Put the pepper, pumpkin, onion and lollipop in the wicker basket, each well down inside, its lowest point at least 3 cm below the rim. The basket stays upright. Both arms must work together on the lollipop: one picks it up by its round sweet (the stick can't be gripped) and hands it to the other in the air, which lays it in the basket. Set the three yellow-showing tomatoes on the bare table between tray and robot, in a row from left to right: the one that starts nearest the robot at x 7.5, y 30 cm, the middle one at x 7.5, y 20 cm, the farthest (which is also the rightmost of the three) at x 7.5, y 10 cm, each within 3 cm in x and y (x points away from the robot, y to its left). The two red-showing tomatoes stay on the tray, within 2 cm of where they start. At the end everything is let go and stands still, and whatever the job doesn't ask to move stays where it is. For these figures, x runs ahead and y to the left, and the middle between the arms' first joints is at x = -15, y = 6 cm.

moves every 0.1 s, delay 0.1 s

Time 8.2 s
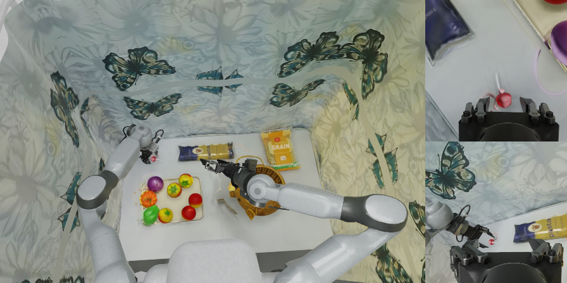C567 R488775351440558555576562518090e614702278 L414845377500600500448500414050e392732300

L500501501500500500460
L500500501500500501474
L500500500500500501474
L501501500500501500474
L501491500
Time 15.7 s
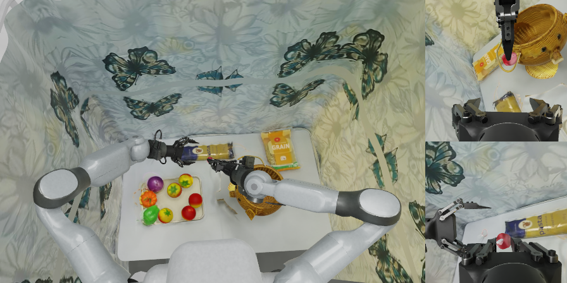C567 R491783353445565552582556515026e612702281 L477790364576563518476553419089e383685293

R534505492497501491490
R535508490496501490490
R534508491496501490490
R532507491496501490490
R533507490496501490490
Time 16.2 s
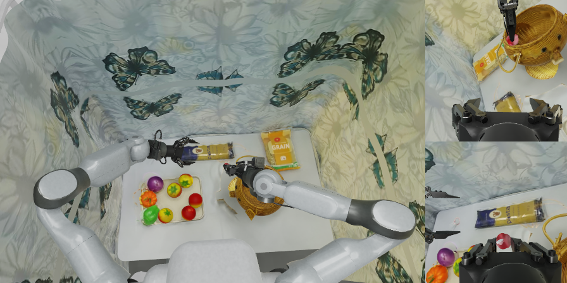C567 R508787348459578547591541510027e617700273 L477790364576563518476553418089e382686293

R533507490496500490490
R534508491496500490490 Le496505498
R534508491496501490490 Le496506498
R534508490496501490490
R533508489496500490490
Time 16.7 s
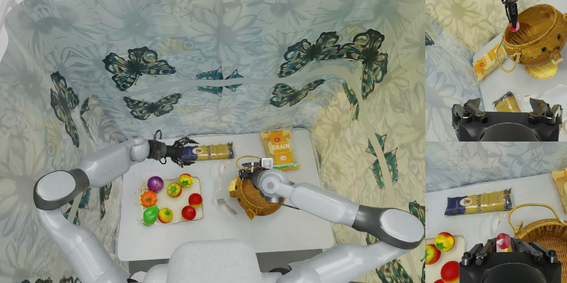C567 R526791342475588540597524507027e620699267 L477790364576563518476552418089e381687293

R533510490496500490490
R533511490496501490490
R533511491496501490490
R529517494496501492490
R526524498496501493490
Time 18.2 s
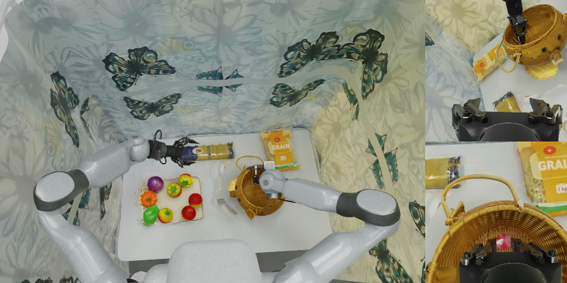C567 R548827345497595531600502504026e613704280 L477790364576563518476552418089e380688292

R500536508
R500528506
R501521503
R500510502500499499519
R501504500500499499519
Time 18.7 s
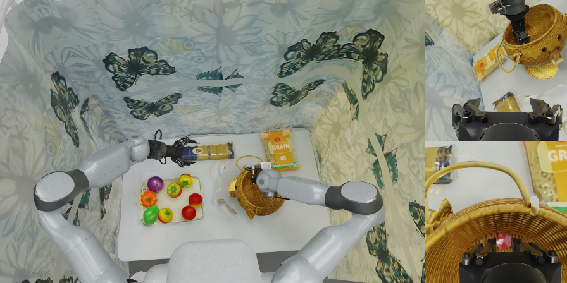C567 R547842349498595531600501505027e607710288 L477790364576563518476552418089e380688292

R501503499500500500516
R501502500500500500505
hold
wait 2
R501489496
R501478492
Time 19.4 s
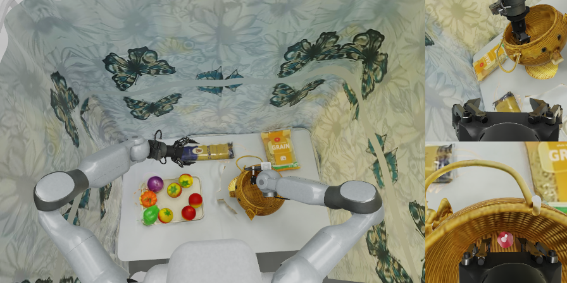C567 R547842349498595531600501505044e607710288 L477790364576563518476552418089e380688292

R501468491
R501464491
R500462491
R499474495
R500474495501500500540
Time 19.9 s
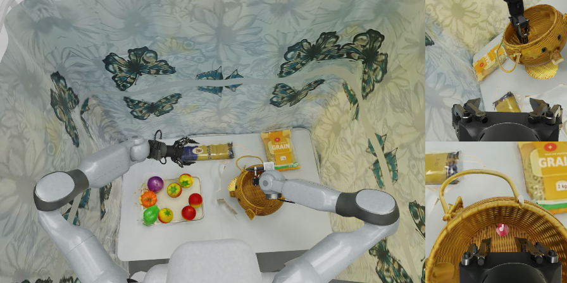C567 R548828343498595530600500505044e613705281 L477790364576563518476552418089e380688292

R501469491500500500540
R499463491501500501534
R500473496501501501515
R499473495501500501505
R501468492
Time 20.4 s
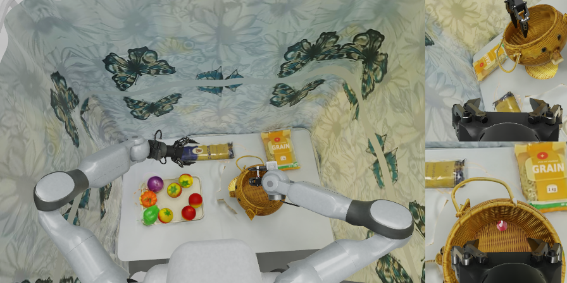C567 R548815339498595530600501505088e617702272 L477790364576563518476552418089e380688292

R500465492e508492482
R500474495e505493488
R500478496 Le497504499
R500480494 Le497505499
R500481496
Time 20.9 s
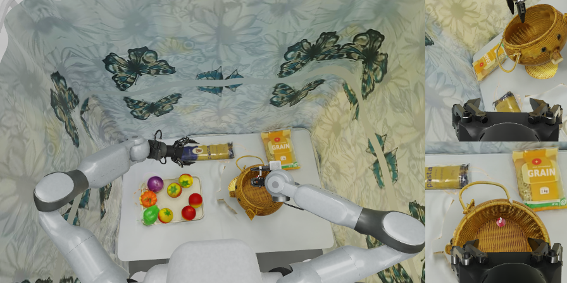C567 R549801335498595530600501506088e621699264 L477790364576563518475552418089e380689292

R500484497
R500487498
R500489498
R500491499
R499491499
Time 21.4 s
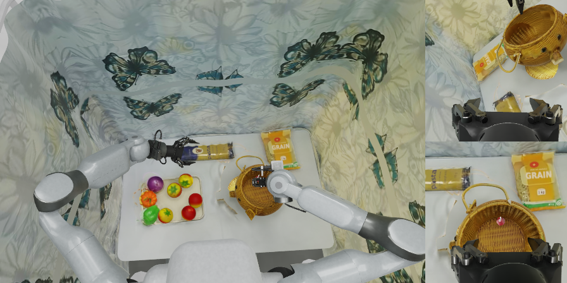C567 R549795333498595530600501505088e622699261 L477790364576563518476553418089e379689292

R500491498
R500492498
R500494499e499494500
R500497500e499494501
R499498500
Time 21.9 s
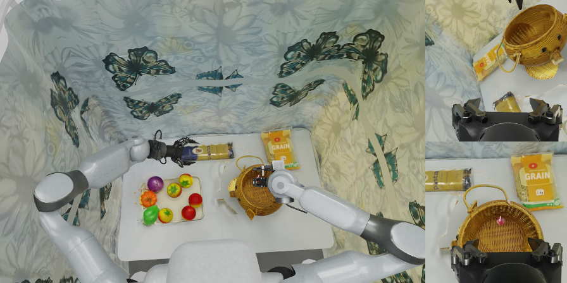C567 R549792332498595530600501505088e623698259 L477790364576563518476552418089e379689292

hold
hold
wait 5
L497503497500502502500e501498500
L489511489502506506500e503493500
L477520479504512513500e505485499
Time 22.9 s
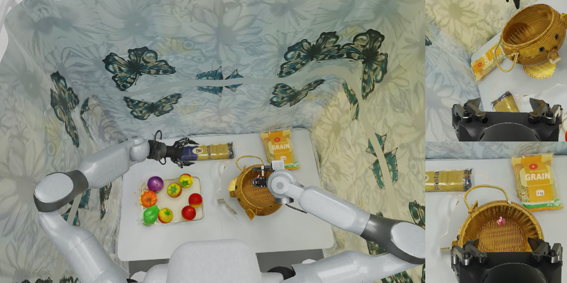C567 R548791332498595531600501506088e622697259 L476791363575564516472552419089e380688292

L464527468504518518500e507478499
L450529462504521522500e510473497
L434530460503522525500e510470495
L424524459501523525500e511469494
L417517461500522525500e511469492
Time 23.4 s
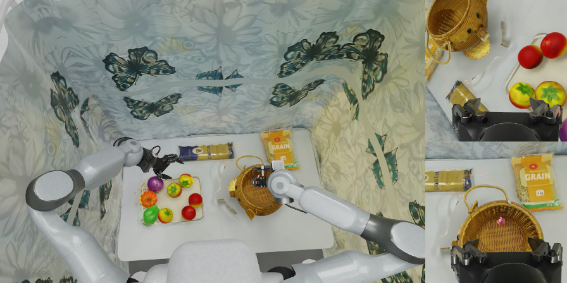C567 R548791332498595531600501506088e622697259 L454804347553585501433542439089e383678290

L418509465499519523500e510471491
L427502469497516520500e510476492
L442498477497512516500e508482493
L464497487498507509500e505488496
L487498494499502503500e502494498
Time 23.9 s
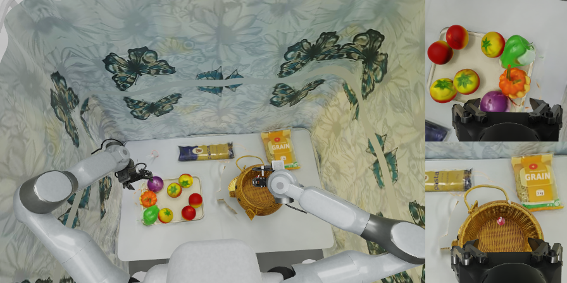C567 R548791332498595531600501506088e622697259 L414809331514598488406509466089e387665287

L498499498
L500499500
hold
hold
L500512494
L499526488
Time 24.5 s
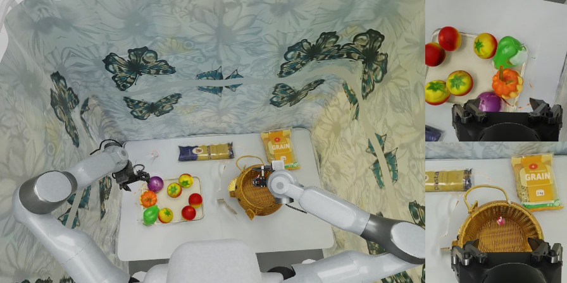C567 R548791332498595531600501506088e622697259 L411810330511599488406506468089e388665287

L500533482
L502534487
L504535491
L505534494
L505533495
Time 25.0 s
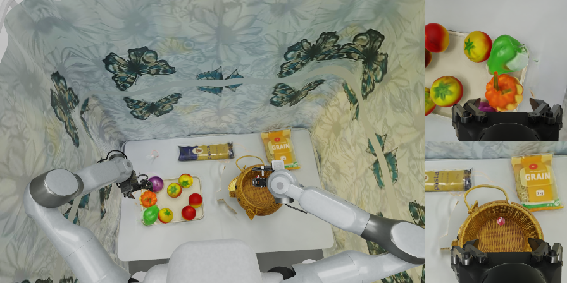C567 R548791332498595531600501506088e622697259 L411826324511599487406506467089e386675291

L505534496
L503524497
L502513499
L501504502501500500460
L501501501500500500460
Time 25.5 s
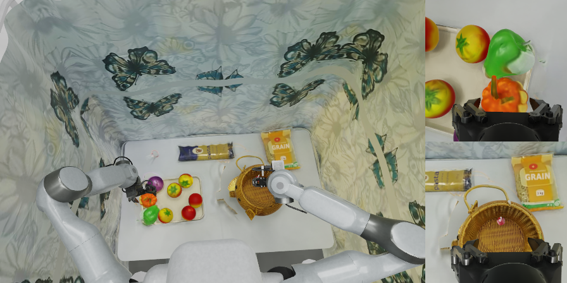C567 R548791332498595531600501506088e622697259 L412838323511599487406506467084e388684296

L501500500500500500460
L501500500500500500460
L501500500500500500460
L501500500500500500460
L499478502
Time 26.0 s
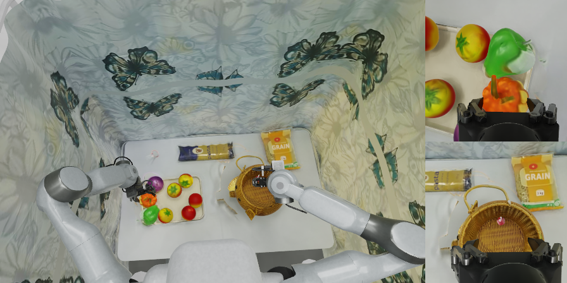C567 R548791332498595531600501506088e622697259 L412838323511599487406506467077e388684296

L496456503
L495445507
L495447504
L497469502
L499491501e503491497
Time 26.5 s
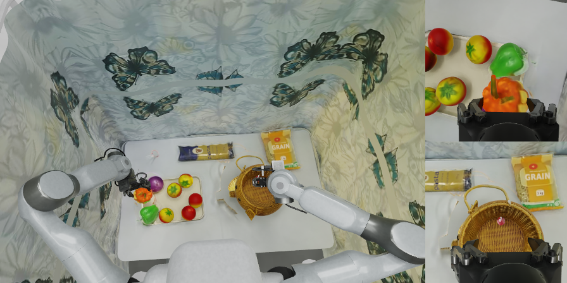C567 R548791332498595531600501506088e622697259 L411817325511599487406506468077e386669288

L499501496e504498502
hold
hold
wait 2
L514500493500497500490
L527500486500494500490
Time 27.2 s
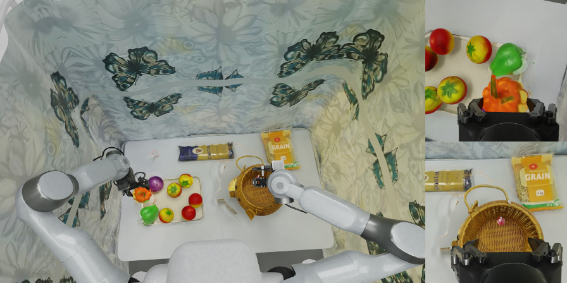C567 R548791332498595531600501506088e622697259 L411816325511599488406506466077e387667288

L532499481499494500490
L531499481499494500490
L532500482500493500490
L532500482500493499490
L532499481500494499490
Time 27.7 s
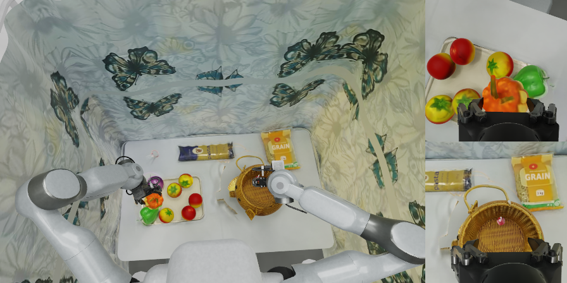C567 R548791332498595531600501506088e622697259 L426816316512599489412506453076e392664289

L532499482500494500490
L532500481499494500490
L531500481499494500490
L532500480499493500490
L531500481499494499490
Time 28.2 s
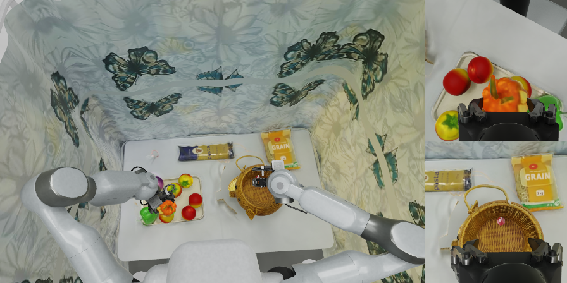C567 R548791332498595531600501506088e622697259 L442816308514599492419506442076e397664292

L531501481499494499490
L532501482500493500490
L533501481500494500490
L532504481499495499490
L532506481499495499490e503521514
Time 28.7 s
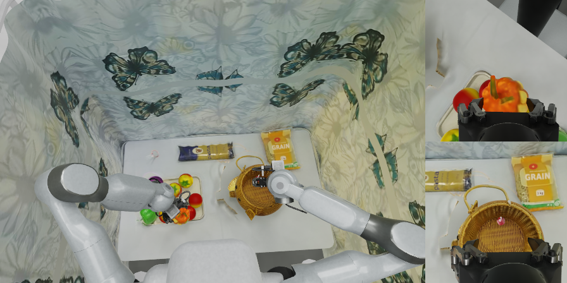C567 R548791332498595531600501506088e622697259 L458817299515599493428506431076e402667296

L531507482500495500490e502525514
L530513482499496499490
L528519483499497499490
L524521486500497500490
L521523489
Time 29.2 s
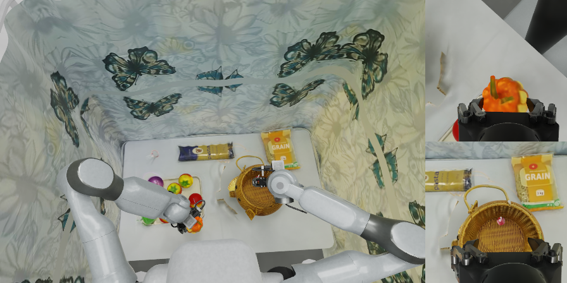C567 R548791332498595531600501506088e622697259 L470822291515599494433506426076e406678304

L519527491
L516529492e510537512
L515528493e508537510
L510522496
L505517499
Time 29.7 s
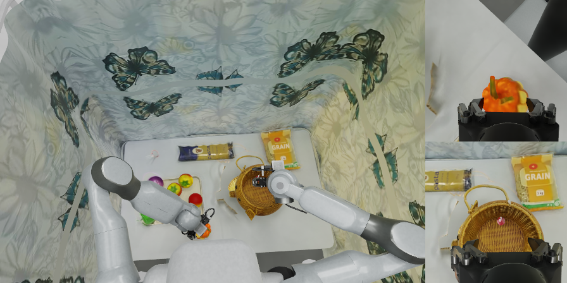C567 R548791332498595531600501506088e622697259 L480836286515599494434506425075e414695310

L501509502500500500515
L500505501500500500515
L499504501500500500512
hold
hold
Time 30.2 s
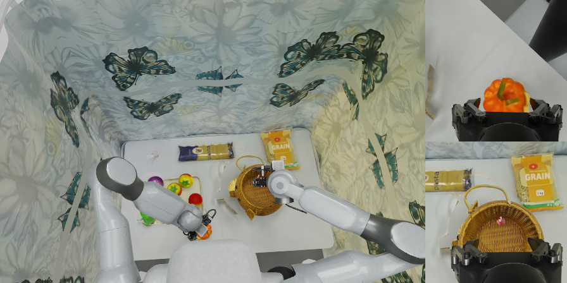C567 R548791332498595531600501506088e622697259 L481839286516599494434506425089e415699311

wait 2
L498491502
L496481502
L495465502
L494455501
L494451502
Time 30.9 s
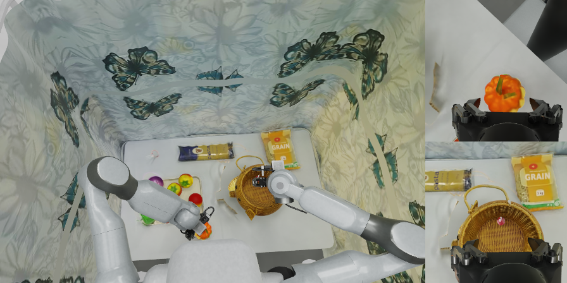C567 R548791332498595531600501506088e622697259 L478830287515599494434506425089e412690309

L494451502
L497471501
L501491501
L500499498
hold
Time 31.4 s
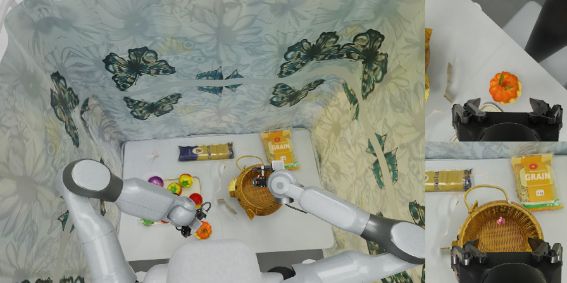C567 R548791332498595531600501506088e622697259 L476815288516599495434506425089e406677303

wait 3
L498500500500498500500e499500500
L492502503499494502500e498499499
L483505507498489504500e498497498
L476506512497484505500e497494496
L469507515497480507500e495493495
L463507518497476508500e495492494
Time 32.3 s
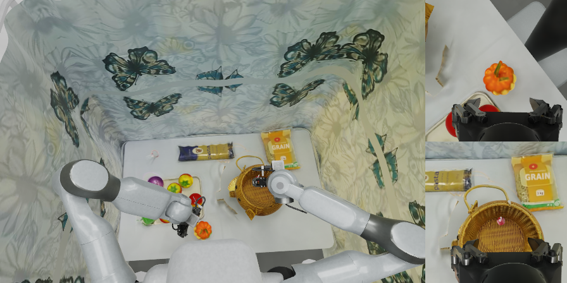C567 R548791332498595531600501506088e622697259 L469817289511599492449499414089e404675301

L458507519496473508500e494491493
L454506520497471509500e493490492
L452504520498469509500e493490492
L452502519498468509500e493490491
L451501519498467509500e493490491
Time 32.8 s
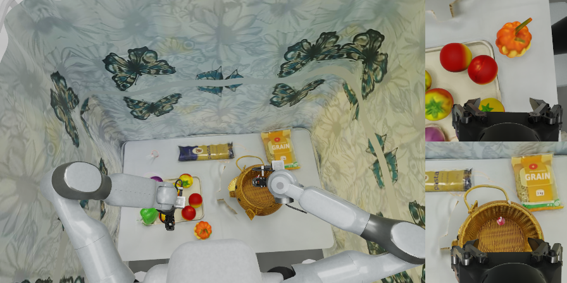C567 R548791332498595531600501506088e622697259 L450819297502599488495488401089e401671298

L453499517499468508500e494490491
L454498515499470508500e494491491
L458497513499472507500e494492492
L463496513500474506500e495493492
L467496511501478505500e495493493
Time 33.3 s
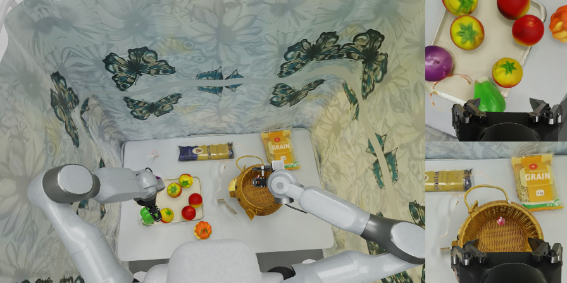C567 R548791332498595531600501506088e622697259 L427819304497599483552487415089e398666294

L473497508501482504500e496495494
L480497506500487503500e497497496
L488498504500493502500e499498498
L494499503500497501500e500499499
L497500501
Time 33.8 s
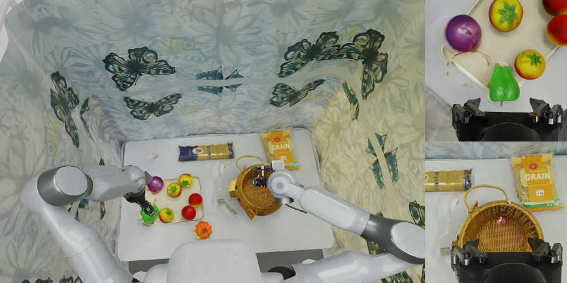C567 R548791332498595531600501506088e622697260 L416817307496598482575491434089e396664291

hold
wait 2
R496501500500498499500e497497506
R485504498499492497500e491491519
R468508493498484495500e482486536
R450513485498476493500e471484552
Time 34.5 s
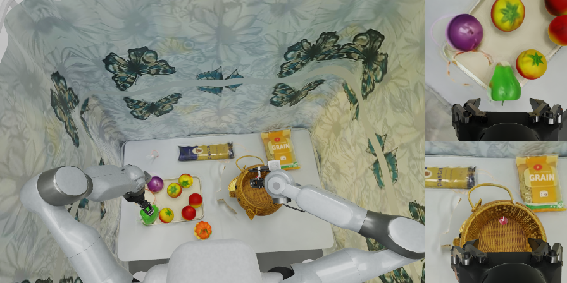C567 R544792332498595530599498513088e619695265 L415817308496598482575492434089e396664291

R434520472496469493500e459487563
R421526457494465495500e448494569
R416528443493463497500e440503569
R416528429492462499500e434512564
R423524422491465501500e434519555
